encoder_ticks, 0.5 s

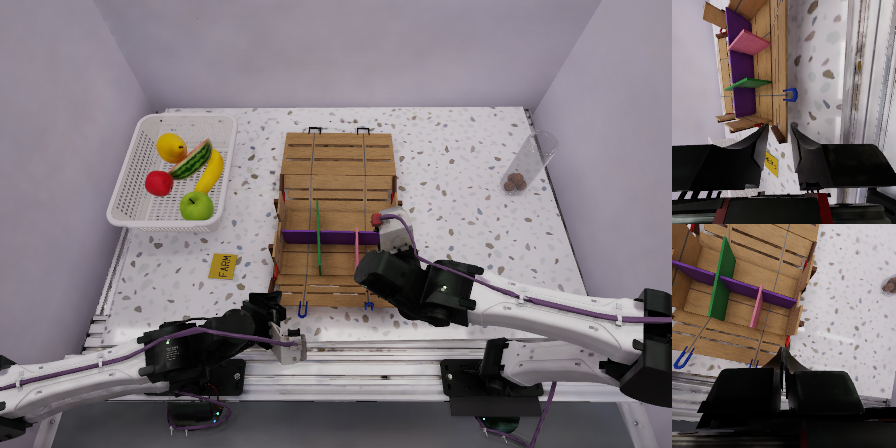R joints 68 69 50 -41 43 38, 191 -101 146, 78 7 -63, 23 -96 17, 0. L joints -72 22 8 -20 -19 45, 136 134 69, 55 -65 -53, -70 0 -72, 35. Camera -118 14 850, 50 0 -87, 0 -100 0
2820,2836,2622,1578,2543,2478,0,1227,2302,2142,1818,1835,2561,35

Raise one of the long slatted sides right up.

2820,2836,2619,1576,2544,2479,0,1227,2387,2119,1930,1843,2565,34
